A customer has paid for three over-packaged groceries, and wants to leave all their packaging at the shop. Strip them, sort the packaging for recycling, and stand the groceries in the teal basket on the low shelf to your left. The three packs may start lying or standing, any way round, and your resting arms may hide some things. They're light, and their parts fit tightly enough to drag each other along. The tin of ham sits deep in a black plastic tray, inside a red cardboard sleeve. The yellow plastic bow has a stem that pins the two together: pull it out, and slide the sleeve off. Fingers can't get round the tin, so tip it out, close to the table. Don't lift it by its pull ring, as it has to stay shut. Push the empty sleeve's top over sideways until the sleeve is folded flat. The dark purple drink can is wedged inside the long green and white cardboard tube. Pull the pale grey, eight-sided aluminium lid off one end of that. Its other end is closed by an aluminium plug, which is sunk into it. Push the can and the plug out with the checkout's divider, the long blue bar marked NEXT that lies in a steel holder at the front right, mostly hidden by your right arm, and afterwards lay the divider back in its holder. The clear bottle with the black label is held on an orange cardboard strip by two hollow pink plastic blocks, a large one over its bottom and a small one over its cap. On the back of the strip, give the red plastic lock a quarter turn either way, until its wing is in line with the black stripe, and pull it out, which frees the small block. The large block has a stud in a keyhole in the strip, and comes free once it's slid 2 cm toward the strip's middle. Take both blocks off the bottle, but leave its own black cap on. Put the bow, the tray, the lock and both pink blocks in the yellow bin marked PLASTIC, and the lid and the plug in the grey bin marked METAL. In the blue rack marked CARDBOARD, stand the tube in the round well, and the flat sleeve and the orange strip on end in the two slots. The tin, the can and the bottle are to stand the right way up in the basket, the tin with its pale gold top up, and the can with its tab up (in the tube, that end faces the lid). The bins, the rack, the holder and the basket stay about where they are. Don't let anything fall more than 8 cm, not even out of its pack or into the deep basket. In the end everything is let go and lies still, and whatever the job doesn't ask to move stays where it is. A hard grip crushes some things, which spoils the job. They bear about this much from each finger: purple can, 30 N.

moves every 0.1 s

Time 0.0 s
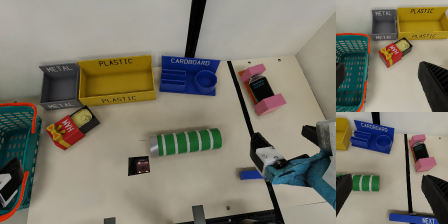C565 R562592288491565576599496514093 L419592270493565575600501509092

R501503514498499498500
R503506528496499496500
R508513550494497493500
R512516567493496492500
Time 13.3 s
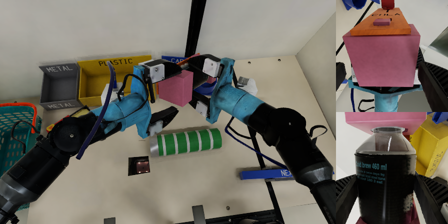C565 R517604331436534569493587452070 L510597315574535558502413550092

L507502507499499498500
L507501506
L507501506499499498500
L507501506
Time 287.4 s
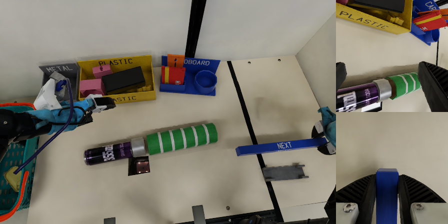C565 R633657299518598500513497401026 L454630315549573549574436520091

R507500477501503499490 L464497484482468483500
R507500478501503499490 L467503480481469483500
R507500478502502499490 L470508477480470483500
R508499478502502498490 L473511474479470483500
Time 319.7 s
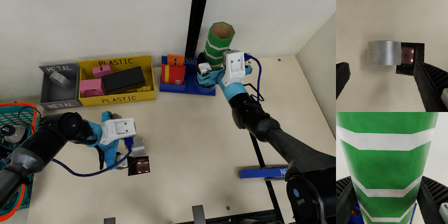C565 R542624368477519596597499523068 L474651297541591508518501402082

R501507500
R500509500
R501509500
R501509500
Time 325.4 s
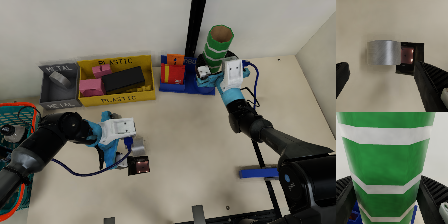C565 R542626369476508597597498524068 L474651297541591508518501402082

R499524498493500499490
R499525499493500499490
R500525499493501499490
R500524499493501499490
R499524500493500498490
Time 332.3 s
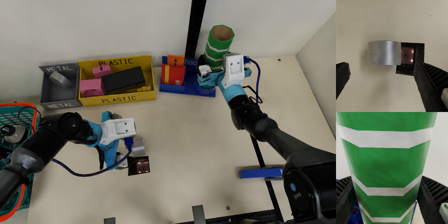C565 R543627369478519596597500522068 L474651297541591508518501402082

R499489499
R499489499
R499489500
R499490500
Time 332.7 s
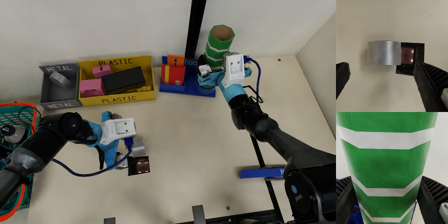C565 R543627368478520595598500522068 L474651297541591508518501402082

R499491500
R499491500
R499491500
R499491500
R499491500
R499492500
R499494501
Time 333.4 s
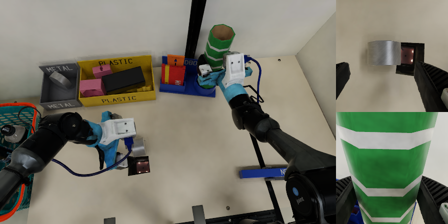C565 R542626368478520595598500522068 L474651297541591508518501402082

R499495501
R499495501
R499496501
R499496501
R499496501
R500496501
R499497501
R499497501
R500496501
R500497501
R500497501
R499497501
R499498501502500501490
R499499500504501501490
R499502501503501501490
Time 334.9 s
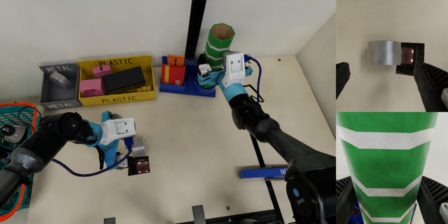C565 R542625368478519596597499523068 L474651297541591508518501402082

R499505501
R501510500
R501513500
R501514500
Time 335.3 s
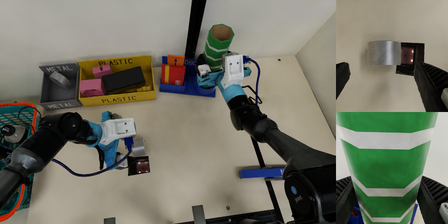C565 R542626368478518596597499522068 L474651297541591508518501402082

R501512500
R501512500
R501512500
R501512500
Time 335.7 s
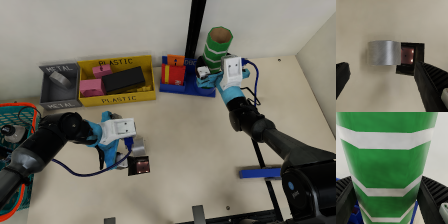C565 R542629368478518596597499522068 L474651297541591508518501402082

R501513500
R501513500
R501513500
R501513500
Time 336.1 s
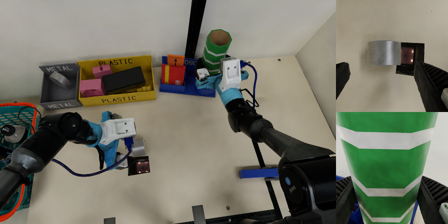C565 R542631368478518596597499522068 L474651297541591508518501402082

R501513499
R501512499
R501513499
R501513500
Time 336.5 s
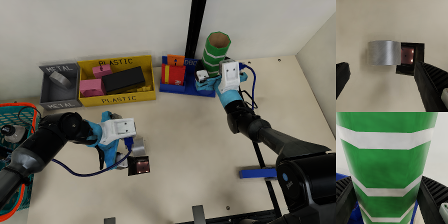C565 R542633368478518596597499522068 L474651297541591508518501402082

R501513500
R501510499
R501507499
R501506499
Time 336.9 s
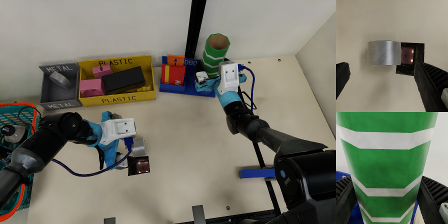C565 R542635368478518596597499522068 L474651297541591508518501402082

R501506499
R501506499
R501506499
R501505499
R501506499
R501504500
R501503500
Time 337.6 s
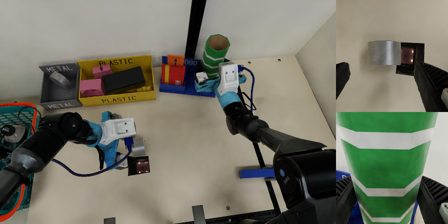C565 R542636368478518596597499522068 L474651297541591508518501402082

R501503500
R501503500
R501503500
R501502500
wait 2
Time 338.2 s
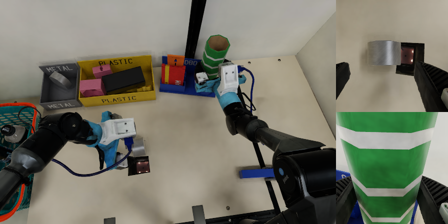C565 R542636368478517596598499522068 L474651297541591508518501402082

hold
R500501499500500501525
R500501499500500501525
R500501500500500500520
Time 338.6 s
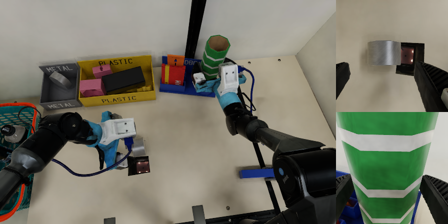C565 R542636368478516596598499522089 L474651297541591508518501402082

hold
R500503500
R500503500
R501502500
R503501489 L506509502
R505499479 L512518504
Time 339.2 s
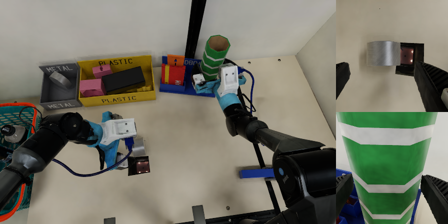C565 R542637367478518596598500522090 L475652297541591508518500402082

R506496471 L515527504500500499500
R507491469 L515532505
R506489472 L513531504
R507490474 L512528503
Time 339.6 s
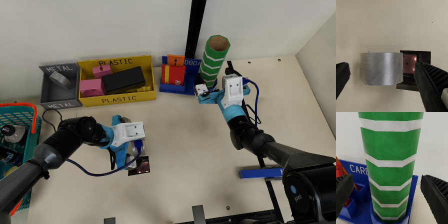C565 R544636357478518596597500522090 L480661298541591507518500402082

R505492484 L508518502
R504493492 L504510501
R502494498 L501505501500499500460
R502495499 L500504500500499500460
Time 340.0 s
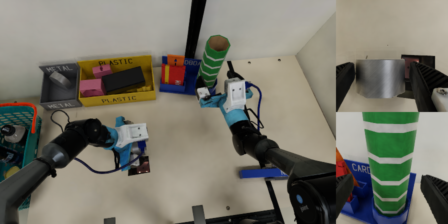C565 R544635354478518596598500522090 L481664298542591508518500402068

R502496499 L499504500500499500460
R502496499 L499504500500499500460
R502496499 L499504500500499500460
R502496499 L499504500500499500460
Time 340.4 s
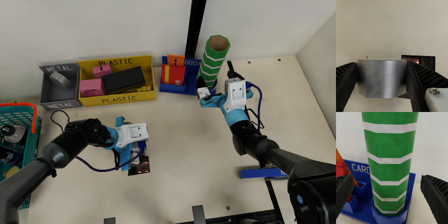C565 R545635354478518596598500522090 L482664298542591508518500402059

R501496499 L499489499
R500498499 L499474498
L495459502500497501490
L491448508501495501490
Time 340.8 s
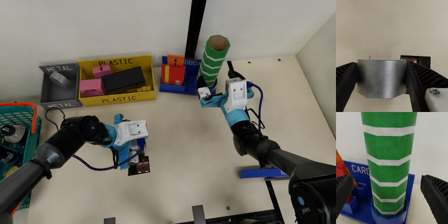C565 R545634354478517596598500522090 L481657299541591508519500402059

L475451527504486501490
L460458544507477502490
L445464555509470502490
L439466558509467502490
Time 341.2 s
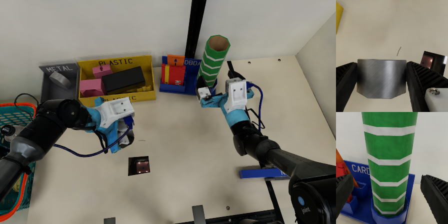C565 R545634354478517596598500522090 L469645311536591522542505409059

L435467556510467502490
L432468554510467501490
L429471550510467501490
L426474548509467501490
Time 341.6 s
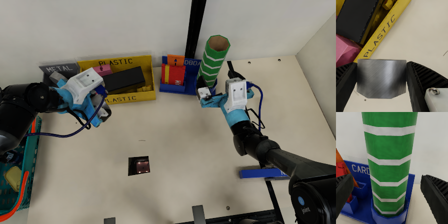C565 R545634354478517596598500522090 L448636327523588541571514431059

L423480545509467501490
L421484543509467501490
L419491540508467500490
L419497539508467500490
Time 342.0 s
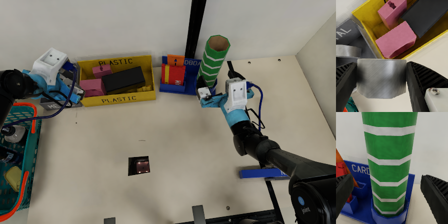C565 R545634354478517596598500522090 L423633340505586551591518462059

L426506533506470499490
L433513528506473498490
L454522518504482499490
L472528512504489500490
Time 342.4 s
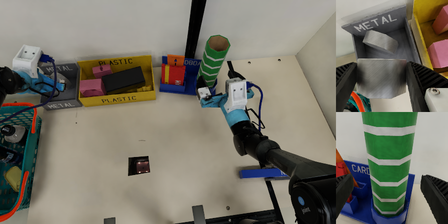C565 R545634354478517596598500522090 L405640347492585553598517487059

L487532508503495501490
L494536506503498501490
L495532506503499501490
L495526506503499501490
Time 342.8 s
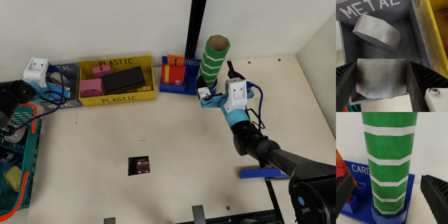C565 R545634354478517596598500522090 L403654347491585552598516491059

L495511506503499502490
L495501505504499502490
L495494505504499501490
L496493505503500501490
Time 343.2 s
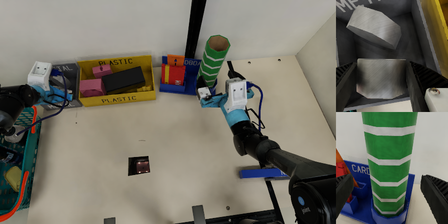C565 R545634354478517596598500522090 L403658347490584553598516491059

L496493504
L497493504503500501490
L497493504503500501490
L496493504503500501490
L496493504503500501490
L497493504
L497493504
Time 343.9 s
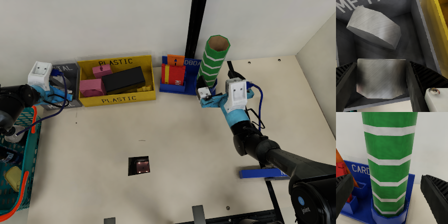C565 R545634354478517596598500522090 L403658347490584553598517491059

L497493504
L496493504503499501490
L496493504
L496493504
L496493504
L496493504
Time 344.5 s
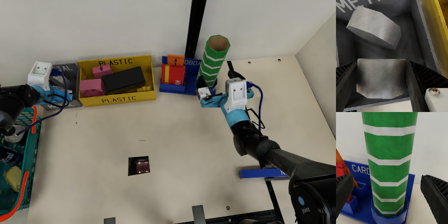C565 R545634354478517596598500522090 L403658347490584553598517491059

L496493504
L497493503
L498494502
L499495501
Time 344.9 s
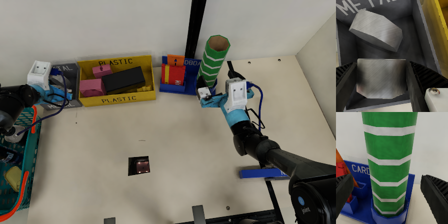C565 R545634354478517596598500522090 L402657348490584554598517492059

L499496501
L499496501
L499496501
L499496501
L499496501501500500519
L499496501501500500519
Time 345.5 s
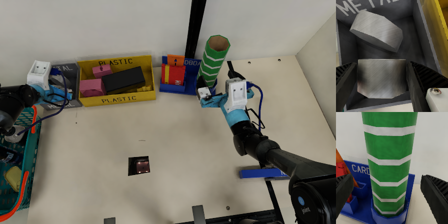C565 R545634354478517596598500522090 L402657348490583554598517492067

L499497500500500500515
L500497500
L500498500
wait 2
R501497496 L501489492
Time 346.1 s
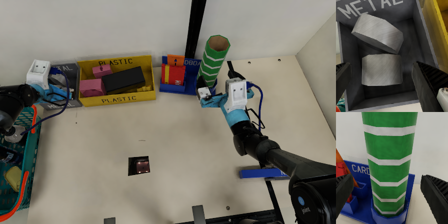C565 R545634353478517596598500522090 L402656349490583555598518492076

R502495492 L503479484
R503493489 L505469478
R504495488 L505468475
R503498489 L504476477
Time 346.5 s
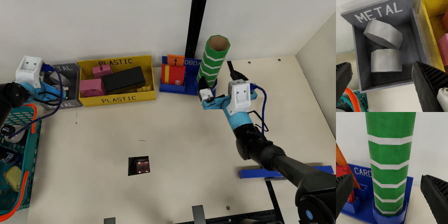C565 R545631351478515596597499522090 L403646344489582556598518493076

R503500490 L504484477
R503501492 L504490478
R503502493 L504493479
R502502494 L503495482
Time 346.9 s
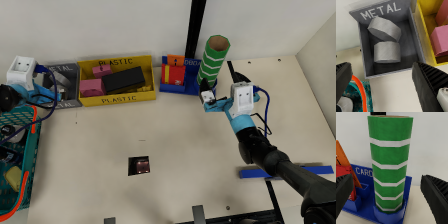C565 R546629348478515596597499522090 L403639338489582556598518493076

R502503495 L503496485
R502503496 L503498487
R501504496 L502499488
R501504497 L502499489
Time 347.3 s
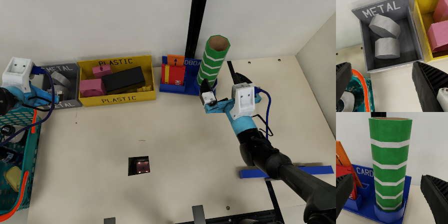C565 R546628346478515596597499522090 L404636335489582556598518493076

R501504497 L502500489
R501503497 L502499489
R501504497 L502501491
R501505498 L502503494
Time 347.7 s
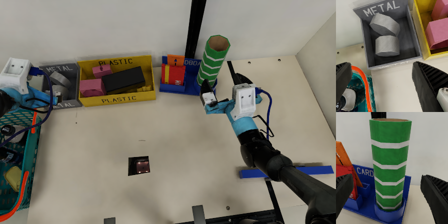C565 R547628346478515596597499522090 L404634333489582556598518493076

R501505499 L502505495
R501505499 L501505496
R501505499 L501505496
R501505500 L501505496
R501506500 L501505496
R501505500 L501505496
R501505500 L502505496
R501505500 L502505496
R501505500 L501504497
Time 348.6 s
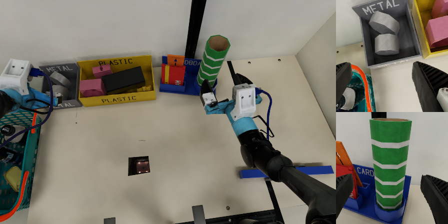C565 R547628345478515596597499522090 L404635332489582556598518493076

R501505500 L501503498
R501504500 L501502498
R501503500 L501502498
L501502498
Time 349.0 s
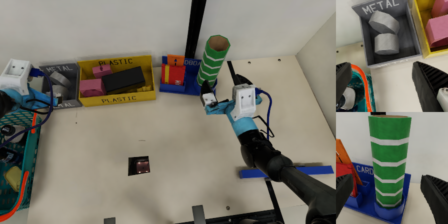C565 R547628345478516596597499522090 L404635332489583555598518493076

L501502498
L501502498
L501502498
L501502498
